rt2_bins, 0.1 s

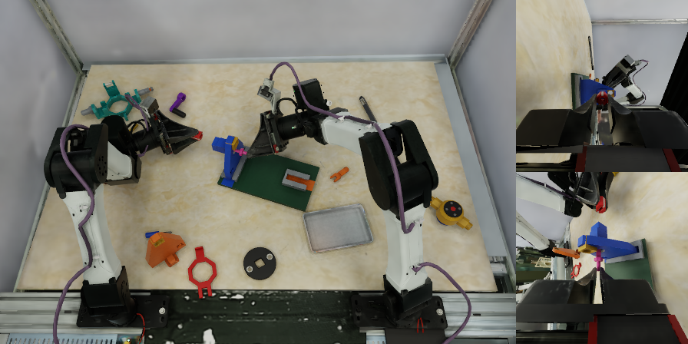R 365 19 101, -2 94 -35, 66 -25 -71, 7. L 426 168 96, 43 -90 0, 0 0 100, 22. Camera -167 -35 953, 49 4 -87, 1 -100 -4

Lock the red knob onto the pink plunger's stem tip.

0 127 126 128 128 128 128 255 128 128 128 128 128 128 255
